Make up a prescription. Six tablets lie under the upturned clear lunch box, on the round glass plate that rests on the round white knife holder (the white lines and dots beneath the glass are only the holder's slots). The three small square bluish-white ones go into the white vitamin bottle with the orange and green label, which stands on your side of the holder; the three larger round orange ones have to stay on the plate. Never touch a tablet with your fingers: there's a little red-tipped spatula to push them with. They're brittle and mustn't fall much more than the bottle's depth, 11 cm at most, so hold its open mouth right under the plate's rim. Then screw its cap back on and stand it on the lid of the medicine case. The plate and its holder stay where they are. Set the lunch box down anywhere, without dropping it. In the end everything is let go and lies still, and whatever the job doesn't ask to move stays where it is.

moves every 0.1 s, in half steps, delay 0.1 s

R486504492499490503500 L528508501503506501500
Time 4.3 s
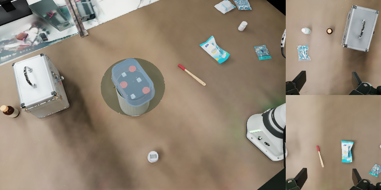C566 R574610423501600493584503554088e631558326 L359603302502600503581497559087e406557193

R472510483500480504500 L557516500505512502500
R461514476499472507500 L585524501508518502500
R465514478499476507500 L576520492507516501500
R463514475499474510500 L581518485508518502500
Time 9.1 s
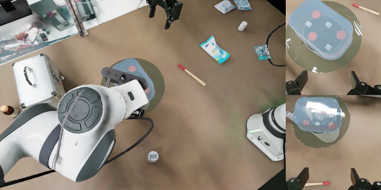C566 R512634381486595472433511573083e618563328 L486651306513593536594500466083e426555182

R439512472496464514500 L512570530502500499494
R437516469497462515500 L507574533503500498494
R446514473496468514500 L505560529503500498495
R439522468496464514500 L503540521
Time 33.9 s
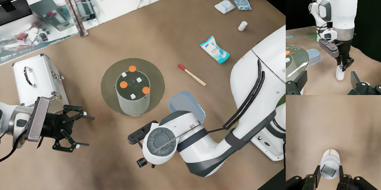C566 R508698267500600498586501550038e601567310 L459652284593536492491500400084e412557193

R487344518
R480348522
R466362526
R455376525
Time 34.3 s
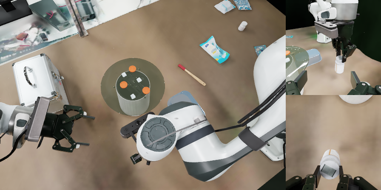C566 R503676271498600501587501550038e607563308 L459652284593536492491500400084e412557193

R440388524495498496490
R431396524494498494490
R423404522493498495490
R414412522493496495490
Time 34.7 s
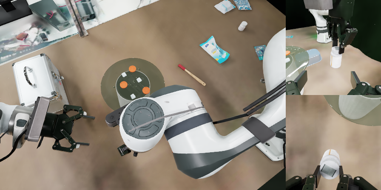C566 R493659276498600502587501549038e606564308 L459652284593536492491500400084e412557193

R410426523494496494490
R409436521494494494490
R425460514494494494490
R442480507495494496490
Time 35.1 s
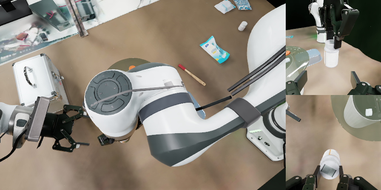C566 R481648281498600501588501548038e598569311 L459652284593536492491500400084e412557193

R461492503495494496490
R473494501498494497490
R480490502498494497490
R483488503499494498490
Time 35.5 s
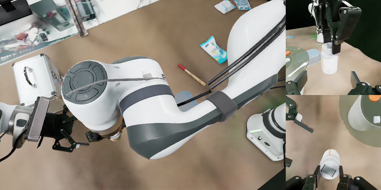C566 R475648282499600500588501548038e592573312 L459652284593536492492500400084e412557193

R483488503499494498490
R486488503499492498490
R491490500499492498490
R496492500499494498490
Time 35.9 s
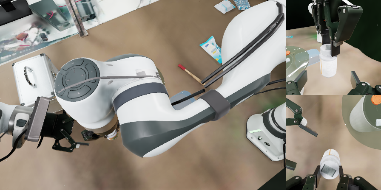C566 R472648282499600500588501548038e590575312 L459652284593536492491500400084e412557193

R499492498501494497490
R503492498501494497490
R503492498501494497490
R503492498499494498490
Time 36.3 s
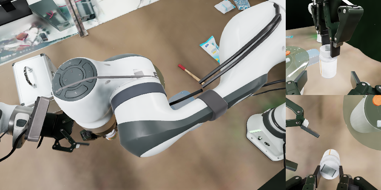C566 R472648282499600500588501548038e589576311 L459652284593536492491500400084e412557193

R504492500499494498490
R503492501499494498490
R504492500499494498490
R503492498499494498490
R503492498499494498490
R503492498499494498490
R503492498499494498490
R503492498499494498490 L523514501
R503492498 L545526503
R503494498 L565540505500498500490
